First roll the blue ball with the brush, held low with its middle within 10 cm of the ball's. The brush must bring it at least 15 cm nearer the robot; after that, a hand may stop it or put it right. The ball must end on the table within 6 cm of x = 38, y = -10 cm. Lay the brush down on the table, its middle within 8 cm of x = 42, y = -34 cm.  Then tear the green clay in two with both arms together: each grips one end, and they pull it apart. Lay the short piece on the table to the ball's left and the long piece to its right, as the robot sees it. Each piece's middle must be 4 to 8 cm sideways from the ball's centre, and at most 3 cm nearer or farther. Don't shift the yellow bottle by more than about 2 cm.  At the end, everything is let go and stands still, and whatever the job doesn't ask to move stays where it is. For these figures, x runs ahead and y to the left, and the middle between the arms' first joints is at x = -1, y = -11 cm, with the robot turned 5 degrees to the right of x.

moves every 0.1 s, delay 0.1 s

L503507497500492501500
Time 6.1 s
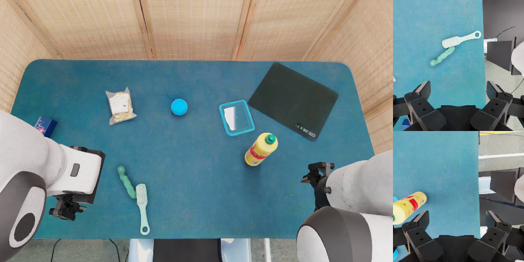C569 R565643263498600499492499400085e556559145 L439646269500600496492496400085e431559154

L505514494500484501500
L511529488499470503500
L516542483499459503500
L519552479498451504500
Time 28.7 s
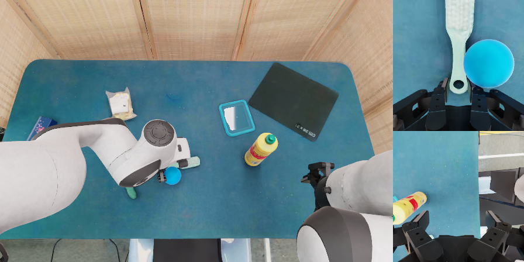C569 R565643263498600499492499400085e556559145 L470712295488599497523500403028e431564235

hold
hold
hold
hold
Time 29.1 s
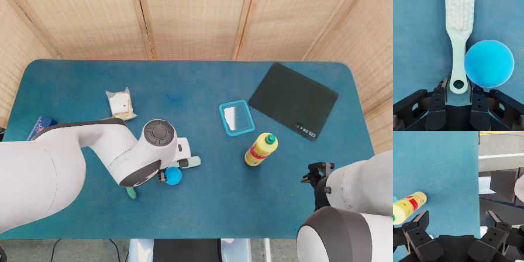C569 R565643263498600499492499400085e556559145 L471712295488599497524500403028e430564235

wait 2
L498496511
L496491521
L505470527500505501490
L515452529499510501490
L538452513499516501490
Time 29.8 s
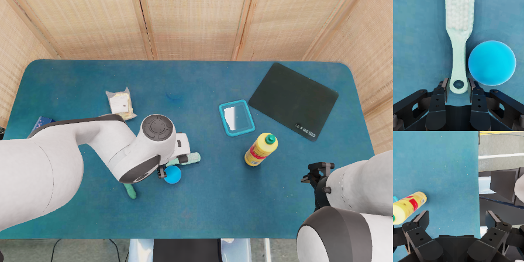C569 R565643263498600499492499400085e556559145 L471708299489599497524500403028e430563234

L557459497500520502490
L570476479499523502490
L576490469499524502490
L578501468498522502490e527508511
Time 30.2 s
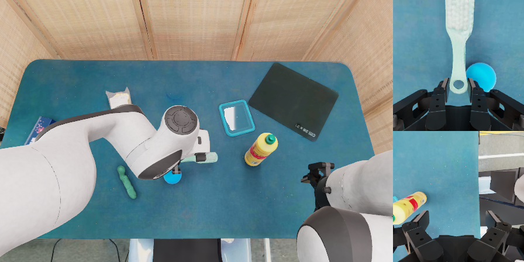C569 R565643263498600499492499400085e556559145 L487697299489599501506501400028e435561229

L577508472498521502490e528514520
L576517479498518502490
L575525485499515502490
L567533492498511502490
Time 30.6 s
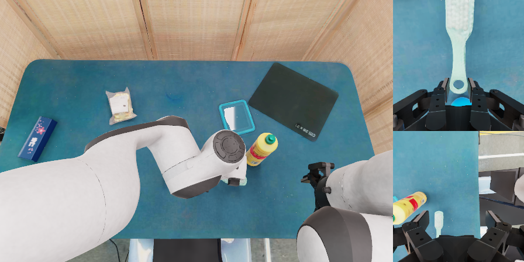C569 R565643263498600499492499400085e556559145 L511697287488599503485501401028e443562231

L560538496498508501490
L546539502498505501490
L534538506498504502490
L521534509499502502490
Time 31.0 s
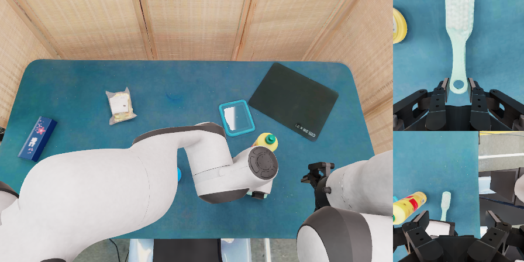C569 R565643263498600499492499400085e556559145 L527704282489599503477501403028e450569240

L514529511
L509525511
L507522510
L506517509
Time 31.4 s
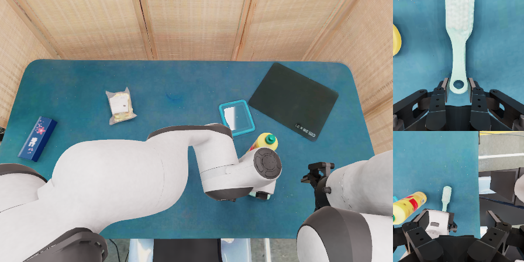C569 R565643263498600499492499400085e556559145 L531710283489599502476499403028e453575245

L506513509
L505511508501501502518
L505509509502501502518
L504509508502501502518
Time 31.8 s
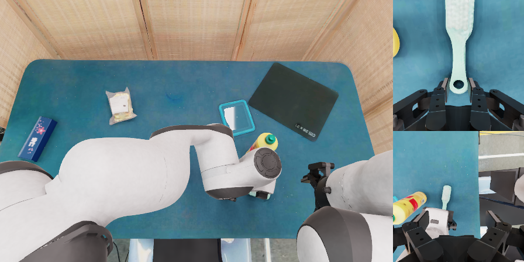C569 R565643263498600499492499400085e556559145 L532712283489599501476499403031e453577246

L503509508502501502512
L503508506
L502507504
L501504502
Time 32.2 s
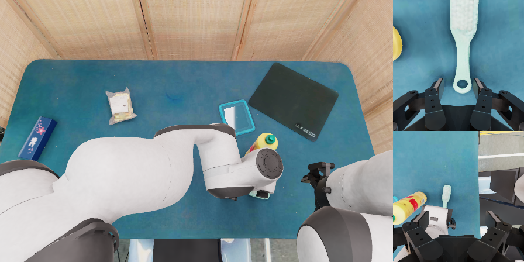C569 R565643263498600499492499400085e556559145 L532714284488599503476500403046e455578247

hold
hold
hold
hold
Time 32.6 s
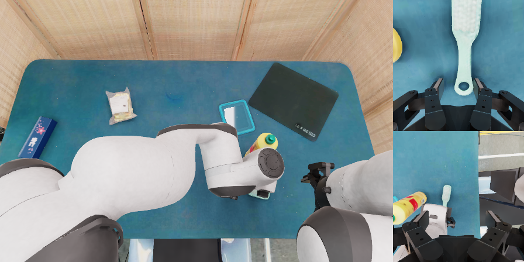C569 R565643263498600499492499400085e556559145 L533715285487599503475500403046e455579248

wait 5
R497503500500496500500 L498491498
R494506500500492500500 L497484496
R492508500501488500500 L489470496498502498500
R490511500501485499500 L480457496497505496500
R489513501502484499500 L465446497495508495500
R488514502502482499500 L453441498495510494500
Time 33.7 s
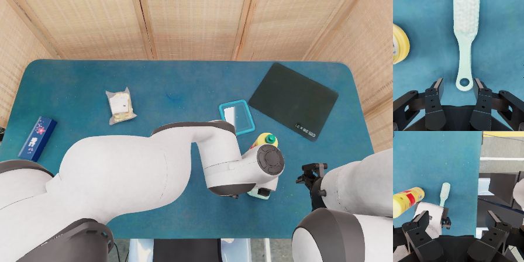C569 R563644262498600499501499400085e557559145 L533711285489599502475500403046e453577247

R480519502503477499500 L441446500494512492500
R472523503503471498500 L435453500495514491500
R455528504503464498500 L430466501495515490500e467460442
R441532505503459497500 L428477502495516490500e475466445
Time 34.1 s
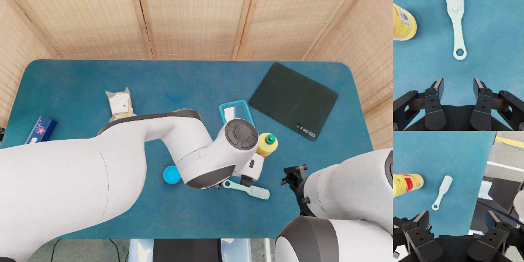C569 R556649263498600500525500403085e560559145 L519693289499600496464496407046e439565236

R431534506503456497500 L427487503496516490500
R425535507503455497500 L429494504496516489500
R424536508503455498500 L430499505496516489500
R423536508503455499500 L432502505496516489500
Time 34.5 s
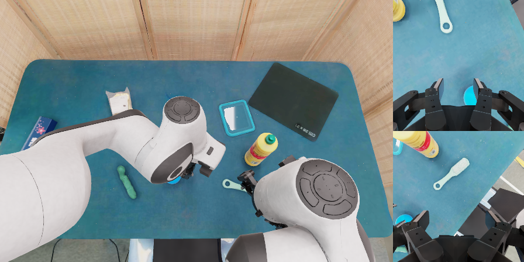C569 R537657263501600503563502422085e564557151 L499688293509599489450495414046e430559226

R423537509502455500495 L434503506495515489500
R422537510502456500495 L437502505493515488500
R421536512501456500490 L440502504491516488500
R419534515501457500493 L444500505490516486500
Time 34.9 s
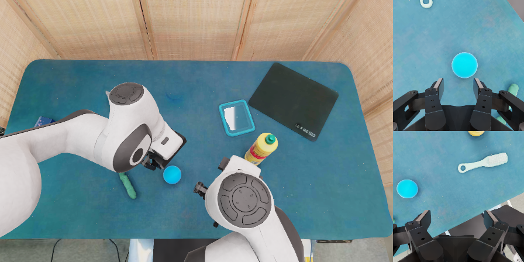C569 R515667264500600507591503458079e563553165 L476688297515597483438496422046e420559223

R418534517501457499485 L447499508490516485500
R418535519501457499490 L446499511490516486500e455522514
R418536520501457498481 L444500513489516486500e457525517
R418537522501457498488 L444500514489516487500
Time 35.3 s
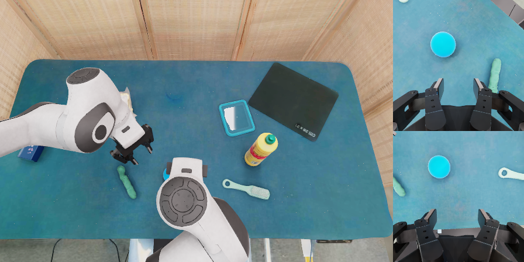C569 R492675266498600508600502500062e555551182 L457688300522594472427496432046e409563224

R418539522502459499481 L446504512490515488500
R417541522502462499490 L449508511490515488500
R423543520501470500488 L462518505492512490500
R428544518501478500500 L473526500494509492500
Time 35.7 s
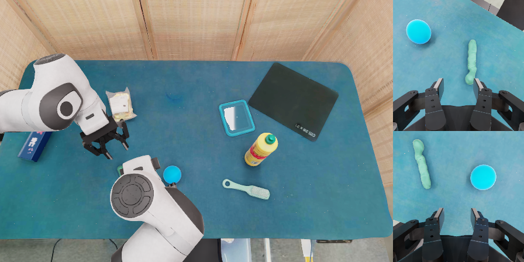C569 R470685269496600509592500539041e542554198 L438689303525588460419497442046e399569228

R439540517500487500500 L487529496496506494500
R448537515500492500500 L496528492497505495500
R461528513501496501500 L501521493498504496500
R470521511 L502515496500503497500
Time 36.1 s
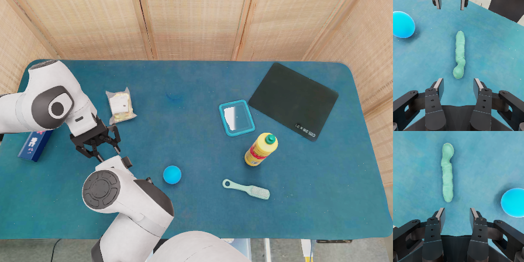C569 R454695271495600508585500552038e531561211 L431697301527585455416498445046e392576232

R480513509 L502508499501503498500
R488507508 L502504501502502499500
R492503507 L503502502502502499500
R494501507 L503501502502502499500
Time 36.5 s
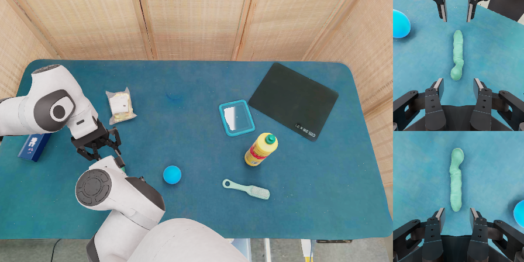C569 R450699272495600507585500553038e527565215 L431700300528584454416498446046e391578233

R495501506 L503501502502502499500
R496502506 L503501502502502499500
R496502505 L502501501
R497503503
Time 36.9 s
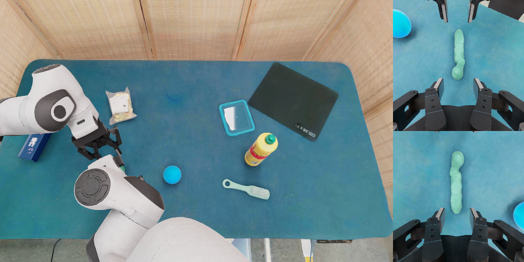C569 R449699273494599509585500553038e527565216 L431700301528585455415499447046e391578233

R498502502
hold
hold
hold
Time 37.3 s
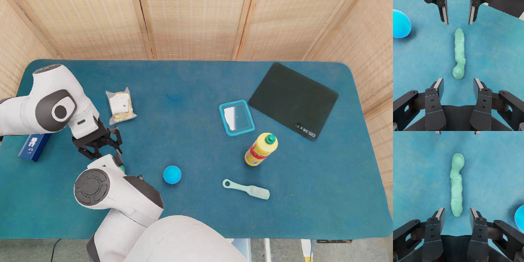C569 R448700274494599509585500553038e526565216 L431700301528585455415500448046e391578233

hold
hold
hold
hold
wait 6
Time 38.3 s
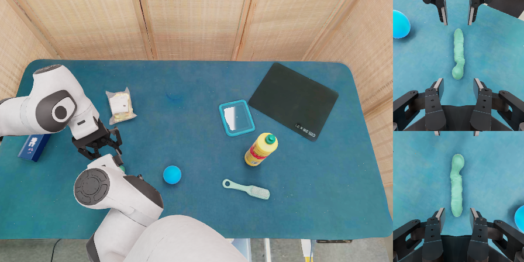C569 R448700274494599509585500553038e526565216 L431700301527585455415499448046e391578233

hold
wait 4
R500510497499502499500 L504509495500501499500
R500520495499503499500 L508518491500503499500
R499530496499503499500 L511526486499503499500
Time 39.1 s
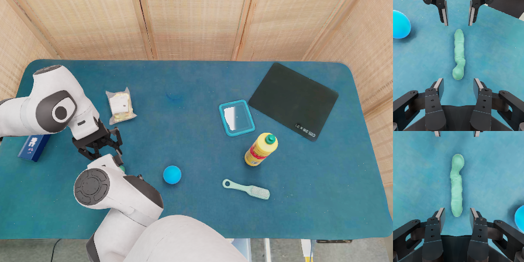C569 R448700274494599509585500552038e526566216 L432701300528585455415500448046e391578233

R498537497 L512531485499503500500
R497537499 L511530488500503500500
R496534502 L509527491
R496526503 L507521495
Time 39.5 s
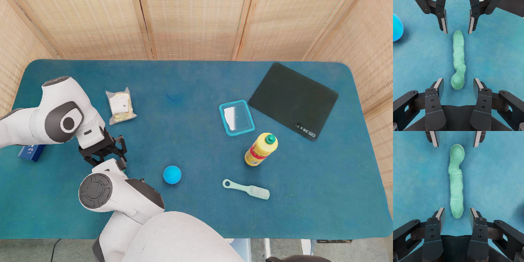C569 R449708272496600508586499551038e523569219 L435707295528584454414500449046e391578234

R494518505 L504517497
R494513505 L503514499
R493511505 L503513500
R494509504 L503511502500501501488
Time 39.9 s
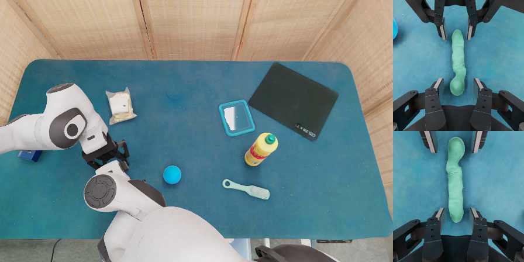C569 R449712272496600508586500551038e521571221 L436711293528584454414501449046e391580235

R494509504 L503509503500501501488
R495508503 L503508503500501501491
R495507503 L503507503
R495506503 L502507503
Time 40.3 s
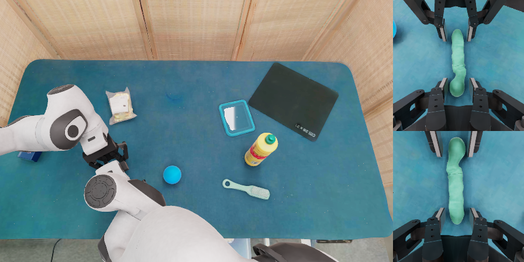C569 R449713272496600508586500551038e520572221 L436712293528584454414501449034e390580235

R495506503 L503506503
R496506503 L503504504
R497505502 L501502504
R498503502 L500501504
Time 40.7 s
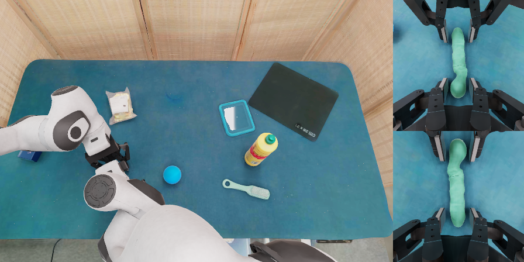C569 R448714273495600508586500550038e520572222 L437713293527585454413500450034e390581236

L499500504
R500500501500501500490 L499499504500500500494
R500499500500501500490 L499498504500500500494
R501499500500500500464 L499499504500500500467
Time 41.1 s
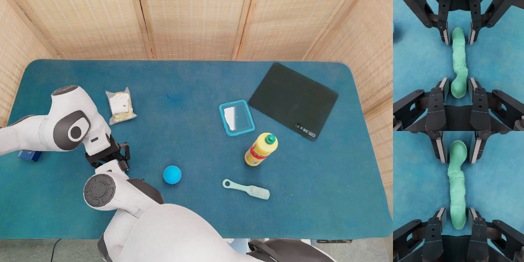C569 R447714274495600509587500550032e519573222 L437713293527585454413500450030e390581236

R501500498500500500472 L498499502499500500472
R501500498500500500475 L498499501499500500475
R501501497500500500479 L497499501499500500476
R501501497500500500480 L497499501499500500476
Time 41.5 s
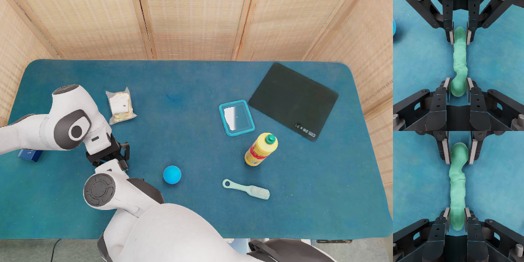C569 R447714274495599509587500549020e519573222 L437713293527585454413500450024e390581236

R501501497500500500480 L497499501499500500476
R501501497 L497499501
R501501497 L497499501
R501501497 L497499501
R501501497 L497499501
R501501497 L497499501
R501501497 L497499501
R501501497 L497499501
R501501497 L497499501
R501501497 L497499501
R501501497 L497499501
R501501497 L497499501
R501501497 L497499501
R501501497 L497499501
R502498495 L495497505
R503496493 L493495509
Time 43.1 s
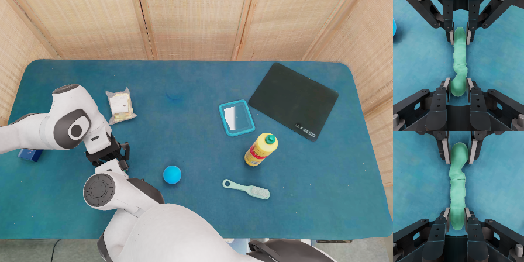C569 R447714274495599509587500549020e519573222 L437713294527584453413500450024e390582237

R505494491 L491493513
R506491488 L491491514
R509489486 L492490515
R511487484 L493488515
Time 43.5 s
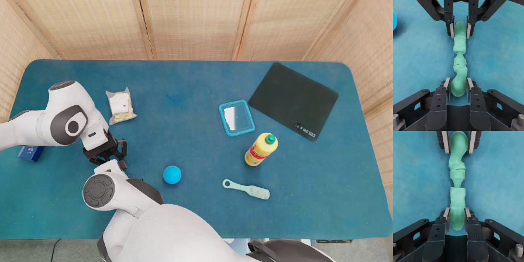C569 R446714274495599509587500549020e519573222 L434712297527585454414500449023e389583237

R513486482 L494487516
R514485481 L495487516
R515485480 L495487516
R515484479 L495487516
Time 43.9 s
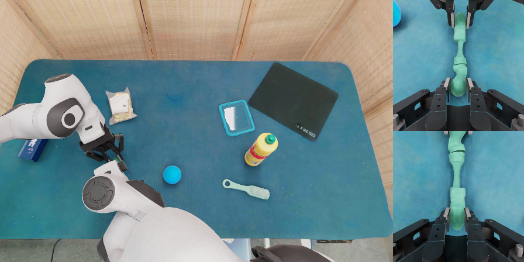C569 R447712272495599510587500549020e520571221 L432710301526585454414499449023e389584238

R514484480 L495488514
R512483483 L495489511
R511485486 L497492506
R510486488 L499494503499502498490
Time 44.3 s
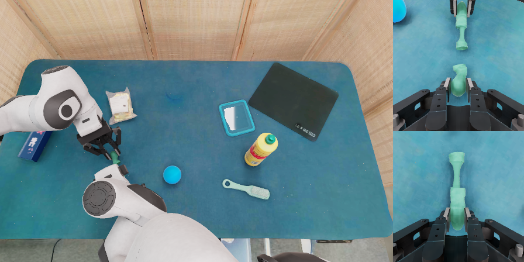C569 R449711270495599509587499550020e521569219 L430708306526585455414499448023e389585239

R509488489 L501495500499502498490
R508489490 L502495498500502498490
R508490490 L503495498500503498490
R508490490 L503494498500503498490
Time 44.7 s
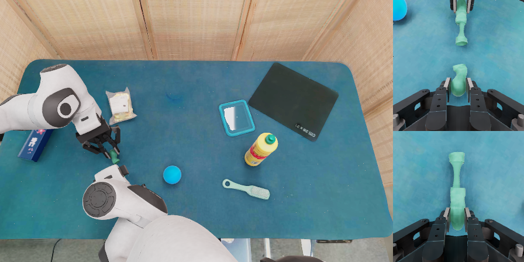C569 R449710269495599510587499550020e522568218 L429708307526585454414499448023e389585240

R507490491 L503494498
R506492494 L502494498
R504495497 L502495499
R503499500 L501495499
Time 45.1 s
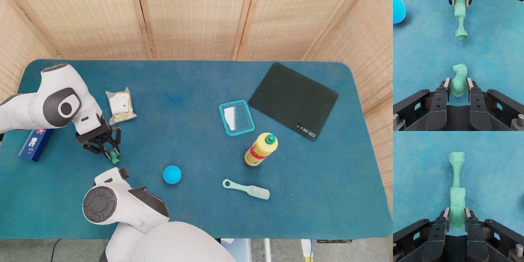C569 R451708267495599510587500550020e524567216 L429708306526585454413500450023e389585240

R501501501 L500496499
R500503501 L500496499
R499503501 L500497499
R498503501
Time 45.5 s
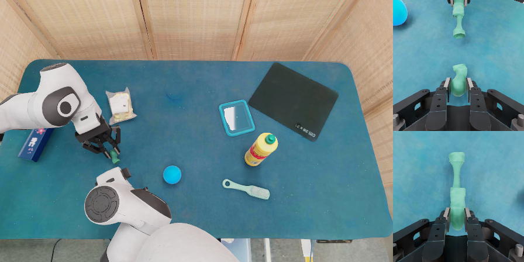C569 R452707267495599509587500549020e525566216 L430707306527584454413500450023e390585240

R498503501
R498503501 L500501498
R498503501 L500502498
R498502502 L500502498
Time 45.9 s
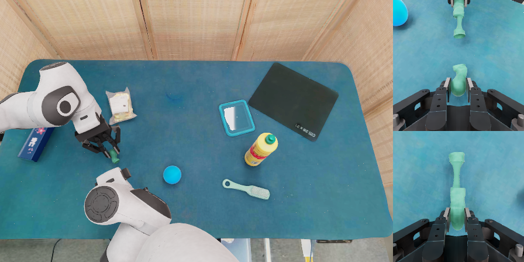C569 R452707267495599509587500549020e525566216 L430706306526585454413500451023e390584239

R497502502 L500502498
R497502502 L500502499
R497501502
R498500502
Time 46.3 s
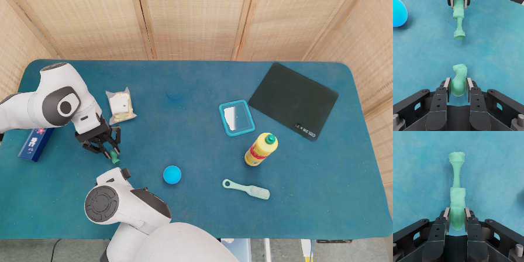C569 R452707267495599509587500550020e525566216 L430706306526584453413500451023e390584239

hold
hold
hold
hold
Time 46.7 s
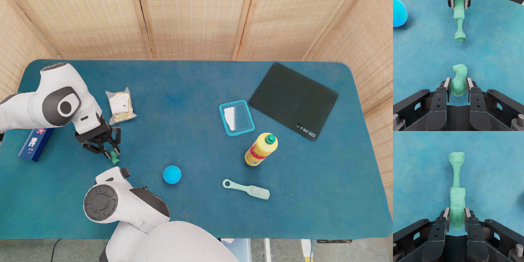C569 R451708267495599509587500549020e524566216 L430706306526584453413500451023e390584239

hold
R508492502 L506500498
R516484505 L513498495
R533470510 L526496490
R548456514 L538493486500498500490
R566454517501502500490 L549489482
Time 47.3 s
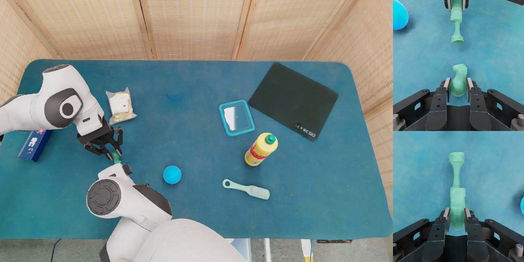C569 R454705270495600508587500550020e527565216 L433707304527584453413501451023e390584239

R579456517501503500490 L554487478
R588469515501505500490 L554486478501498503490
R590481513501506500490 L551487478501498503490e525476494
R586491511502506499490 L545488480501499503490
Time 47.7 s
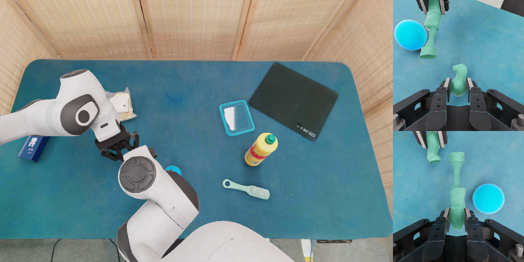C569 R473695279495600507589501546020e538558210 L449704299529583453414502450023e393581239

R580497511502506499490 L539490482501499503490
R560508507502504500490 L532491486502499503490
R541517504503503501490 L527493489502499503490
R522520500503502502490 L520494493501498502490
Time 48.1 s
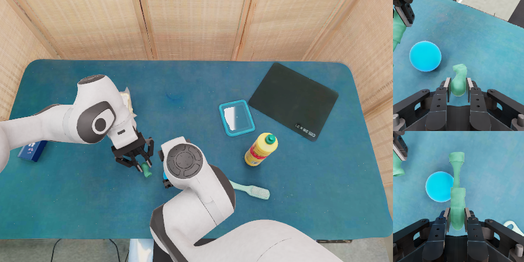C569 R495695284497600507591499541020e544556208 L461701294528584453414501450023e398577238

R509521497503501502490 L515495495
R503515498 L510496498
R502509499 L507497500
R503504500 L505498501
